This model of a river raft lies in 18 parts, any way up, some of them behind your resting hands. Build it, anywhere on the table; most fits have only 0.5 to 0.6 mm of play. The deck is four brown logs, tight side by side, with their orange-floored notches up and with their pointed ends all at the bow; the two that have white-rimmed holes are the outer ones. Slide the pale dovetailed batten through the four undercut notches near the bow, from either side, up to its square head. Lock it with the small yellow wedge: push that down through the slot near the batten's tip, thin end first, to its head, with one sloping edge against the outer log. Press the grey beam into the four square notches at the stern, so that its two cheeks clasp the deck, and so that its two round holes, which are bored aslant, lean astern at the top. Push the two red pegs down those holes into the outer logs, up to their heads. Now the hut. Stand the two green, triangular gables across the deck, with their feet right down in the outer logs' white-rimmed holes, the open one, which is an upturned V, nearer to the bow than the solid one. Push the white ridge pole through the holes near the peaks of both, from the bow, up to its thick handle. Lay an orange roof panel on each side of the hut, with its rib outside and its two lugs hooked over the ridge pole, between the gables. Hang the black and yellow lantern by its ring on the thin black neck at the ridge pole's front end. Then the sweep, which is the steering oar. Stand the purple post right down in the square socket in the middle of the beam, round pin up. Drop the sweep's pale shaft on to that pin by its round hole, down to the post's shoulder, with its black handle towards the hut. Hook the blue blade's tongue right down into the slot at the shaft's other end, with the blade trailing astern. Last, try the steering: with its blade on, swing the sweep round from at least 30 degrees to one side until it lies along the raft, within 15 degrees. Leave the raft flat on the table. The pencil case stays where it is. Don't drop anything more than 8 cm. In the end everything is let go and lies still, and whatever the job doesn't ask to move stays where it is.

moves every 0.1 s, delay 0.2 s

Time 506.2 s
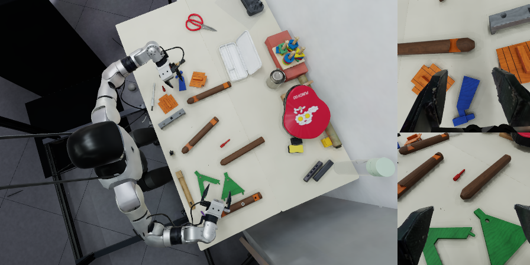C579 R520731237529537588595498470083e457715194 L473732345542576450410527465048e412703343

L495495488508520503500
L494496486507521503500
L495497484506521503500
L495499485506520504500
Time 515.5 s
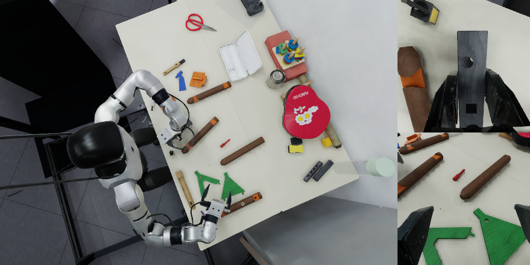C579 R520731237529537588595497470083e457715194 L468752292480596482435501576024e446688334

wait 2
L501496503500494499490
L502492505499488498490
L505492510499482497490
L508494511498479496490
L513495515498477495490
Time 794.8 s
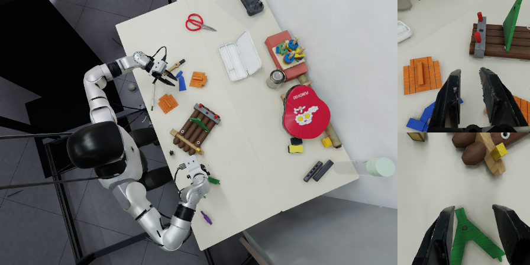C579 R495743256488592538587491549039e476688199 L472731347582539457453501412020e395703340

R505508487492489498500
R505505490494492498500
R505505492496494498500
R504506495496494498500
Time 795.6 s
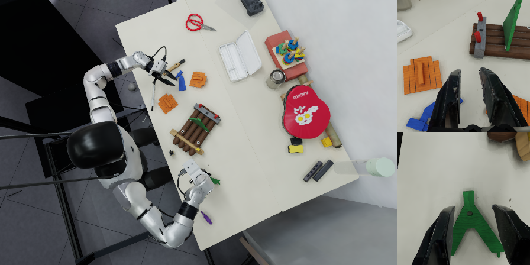C579 R495749251483596523575498566039e477690201 L472731347582539457453501412020e395703340

R504501497
R504499499
R504499499
R504499499
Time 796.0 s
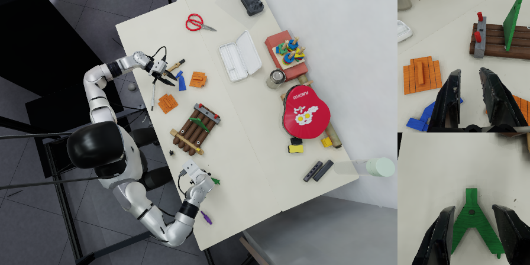C579 R495750251482596521573499568039e478690201 L472731347582539457453501412020e395703340

R504499499
R503499499
R502499499
hold
hold
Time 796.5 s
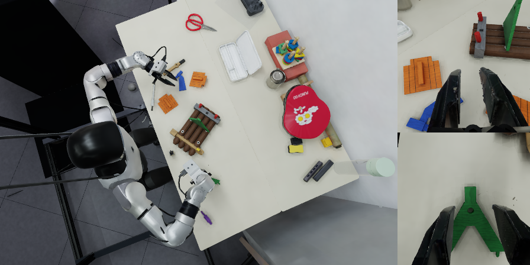C579 R496750250483597520573498568039e478691201 L472731347582539457453501412020e395703340

R499511501500500500496
R498522502
R497528503
R497526502
R498519502
R498514501
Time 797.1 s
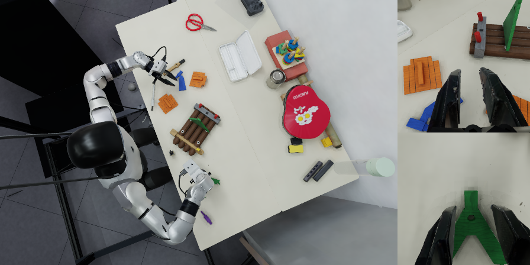C579 R496757251483597520573498568036e479694202 L472731347582539457453501412020e395703340

R498508500500500501470
R498505500500500501470
R498503500500500501483
R498502500500500501492
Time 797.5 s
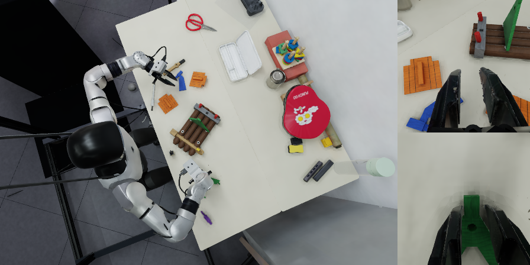C579 R496760251484597520573498568015e479695203 L472731347582539457453501412020e395703340

R497502500500500501492
R497502500500500501492
R498498500
R498494500
R497483500
R499473501
R499478502
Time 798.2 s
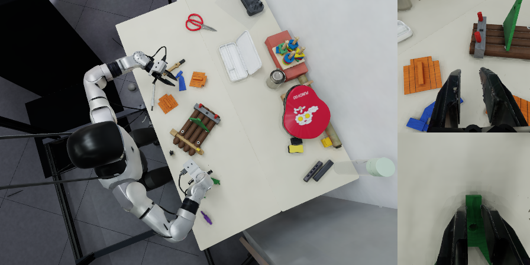C579 R495759251484597519573499568015e479695203 L472731347582539457453501412020e395703340

R499488503
R499496502
R500496502
R500496502
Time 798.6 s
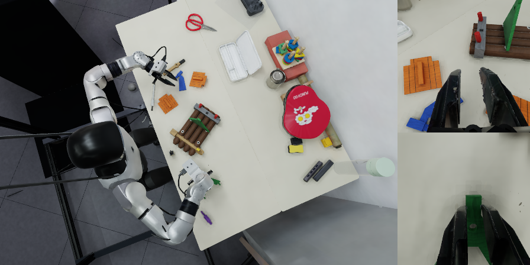C579 R495754251483597519573499568015e479692202 L472731347582539457453501412020e395703340

R500497502
R500497501
hold
hold
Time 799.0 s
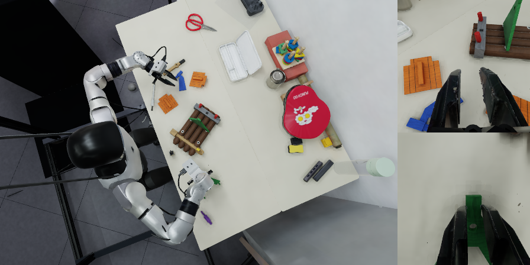C579 R495754251483597520573499568015e479692202 L472731347582539457453501412020e395703340

hold
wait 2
R500494502505502500490 L501499491502506502500
R499489505509505500490 L503498481504513504500
R498485509515509501490 L504499468506518506500
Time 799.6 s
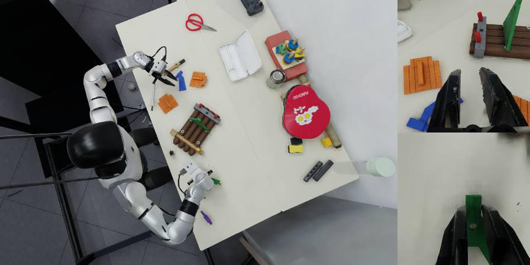C579 R495753251483596521574498568015e478691201 L472731347581539457453502412020e396702340

R496485513518510502490 L503502461507519508500
R496485515519511502490 L503503456506518508500
R496485517518510501490 L504501455506518507500
R497488513514507501490 L502502465504513506500
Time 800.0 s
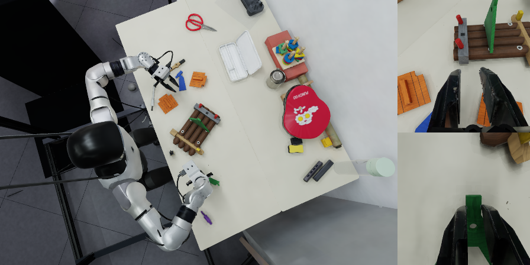C579 R495748254486591540581488557015e474689197 L474729335568547444434505425020e398700341

R497489513514507501490 L501503466505512506500
R497488515515508501490 L502503464505513507500
R497490513513507501490 L503502468505512506500
R496487515514508501490 L501504467505513507500
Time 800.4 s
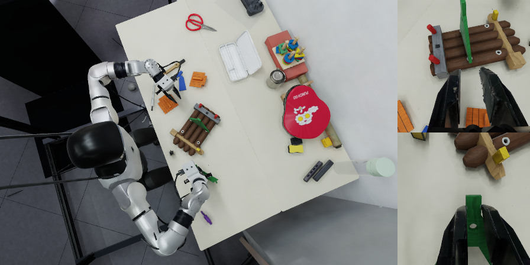C579 R494743258490582556586479546015e471687195 L476727322555553436422505437020e403699343

R496486517517510502490 L501505464505515508500
R494484520519512502490 L501504464507518508500
R494483523520512502490 L499507470507518509500
R495482523520512502490 L497509484505511507500
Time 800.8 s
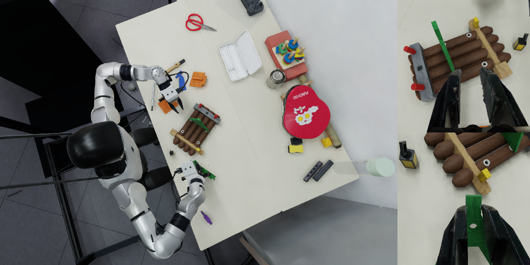C579 R493739264496571571591473531015e469686193 L478725310540559430412505453020e410699344

R495482523520512502490 L498508494503505505500
R495483522520512502490 L498505500502501503500
R494484522520512502490 L500502500
R494485523520511502490
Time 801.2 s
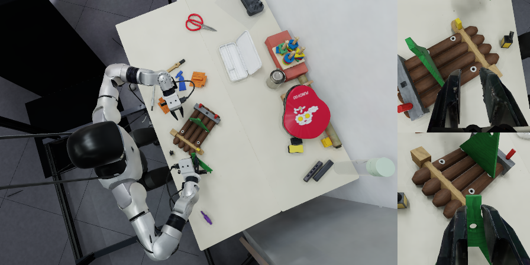C579 R492732271507553585595470511015e468687192 L477727306529564429407501462020e416700344

R494486522520511502490
R494488521519512502490
R493489519519512502490
R493490519519511501490e496535504
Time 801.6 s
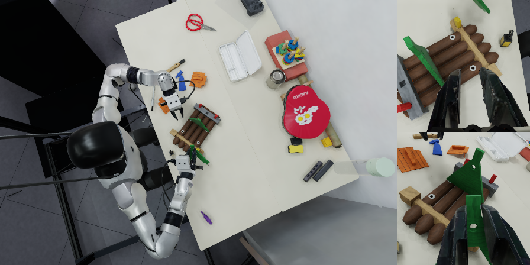C579 R491727279519531593595472490015e468693192 L477727306529565430407501462020e416700344

R493491517519511501490e494539506
R495490517519511500490
R495491515518511499490
R494495513518511500490
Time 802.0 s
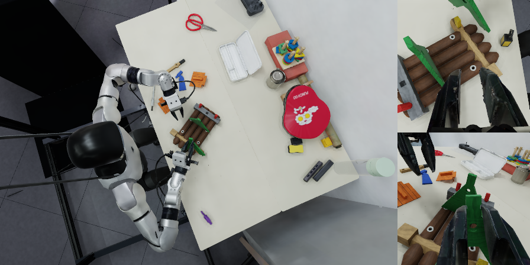C579 R490723286532510594593479470015e466705195 L477727306529565430407501463020e416700344

R494498512518512500490
R494499510518511500490
R493500509518511500490
R494501505511507500490
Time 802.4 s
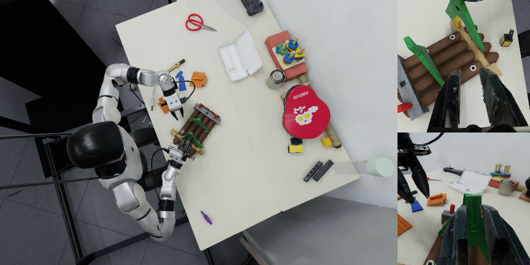C579 R490721290546489588587489453015e463717200 L477727306529565430407501463020e416700344

R493503503507503499490
R493506501504501500490
R492508502505501501490
R492508502505501501490
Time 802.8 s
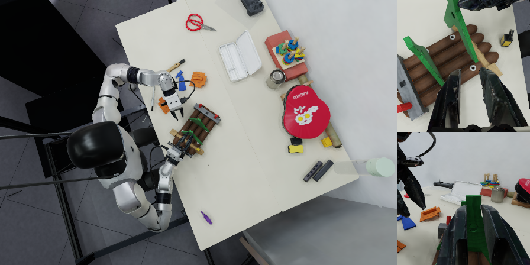C579 R490722291553480582583494445015e459724205 L477727306529565430407501463020e416700344

R492508502505501500490
R492504501503500500490
R492502501
R492500501
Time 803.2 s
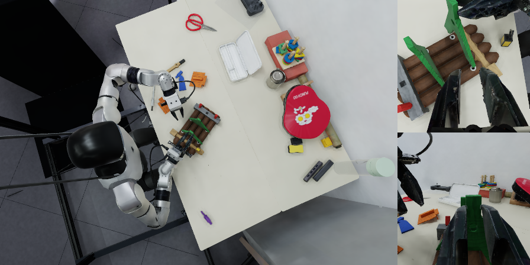C579 R490724291556476580581496442015e457727207 L477727306529565430407501463020e416700344

R491500502
R491500502
R491500502
R493499501
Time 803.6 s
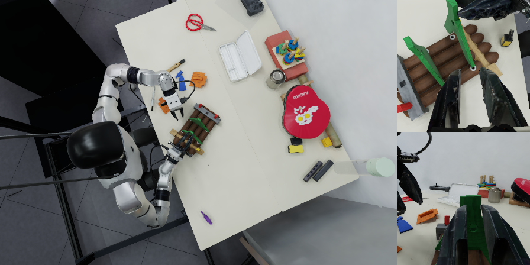C579 R490725291556476580581496442015e457727207 L477727306529565430407501463020e416700344

R495498501
R497499501
R499500500
hold
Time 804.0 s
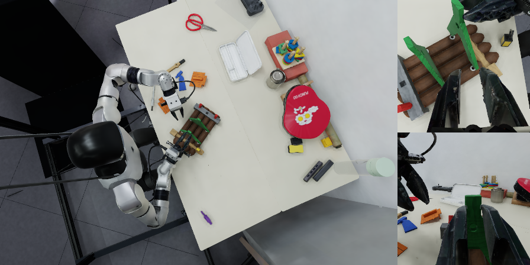C579 R488724292555476580582497443015e456727207 L477727306529565430407501463020e416700344

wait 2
R500501499
R500502499501502500490
R500503499
R501504500
R501504500
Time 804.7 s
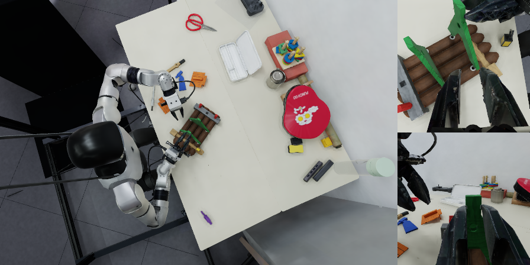C579 R488725291556475579581498442015e456728207 L477727306529565430407501463020e416700344

R500505500
R500505500
R499505500
R500505501
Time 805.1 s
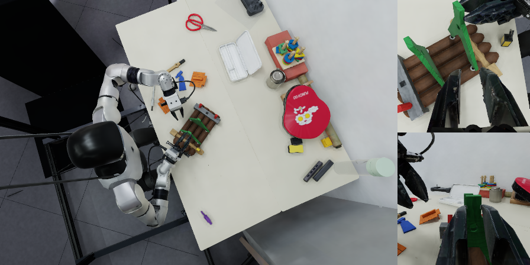C579 R488726291556475579581498441015e455728208 L477727306529565430407501463020e416700344

R500506501
R500506501
R500504500
R500503500
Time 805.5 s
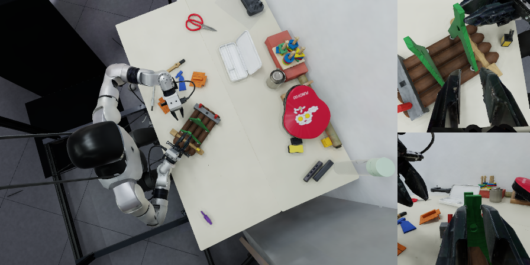C579 R488727291556474579581498442015e455728208 L477727306529565430407501463020e416700344

R500503500
R500503500
R500503500
R500503500
R500503500
R500502500
R500502500
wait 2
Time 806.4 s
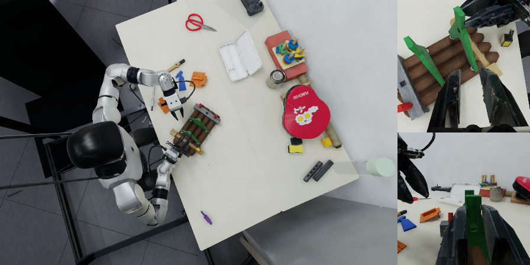C579 R488727291556475579581498442015e455729208 L477727306529565430407501463020e416700344

hold
R501502500
R501504500
R501506500
R501505500
R501503500
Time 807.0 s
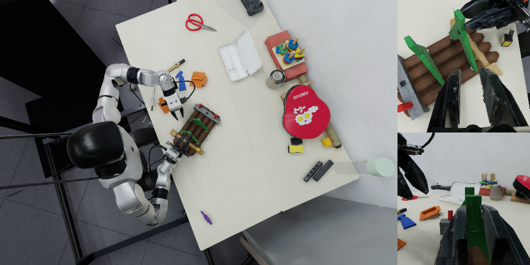C579 R488729291556475579581498442015e455729208 L477727306529565430407501463020e416700344

R500503501
R500503501
R500503501
R500503501
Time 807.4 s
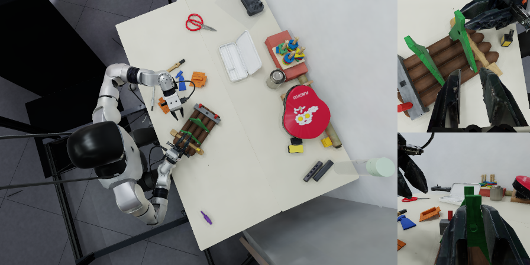C579 R488729291556474579581498442015e455729209 L477727306529565430407501463020e416700344

R501503501
R501502501
R501502501
R501502500
hold
R500501500499500501515
R500501500499500501515
R500499500500500501512
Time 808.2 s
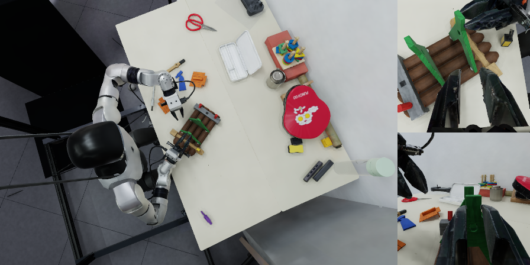C579 R488729291556475579581498442017e455729209 L477727306529565430407501463020e416700344

R499492500504499500500
R499493500504499500500
R500495500
R500497500
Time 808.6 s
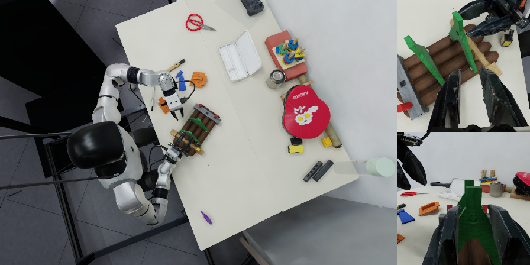C579 R488730291556476579581497442029e455729209 L477727306529565430407501463020e416700344

R498497496
R495496493
R492494488
R490493488
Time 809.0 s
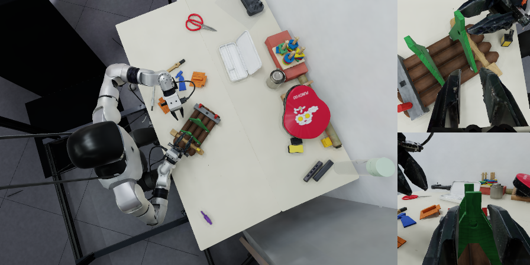C579 R488730290556476579582498442029e454728207 L477727306529565430407501463020e416700344

R489492489
R492494494
R493495495
R494497495
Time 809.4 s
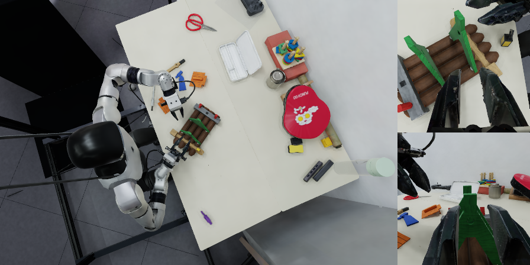C579 R486728286556476579581499442029e453727204 L477727306529565430407501463020e416700344

R493497493
R493497493
R492496493
R493496495
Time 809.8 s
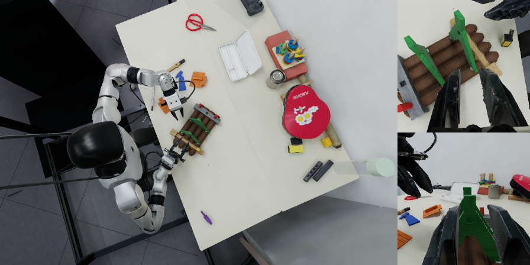C579 R484727284556476579581499442029e452725202 L477727306529565430407501463020e416700344

R495497497
R496498499
R497500499
R497500499
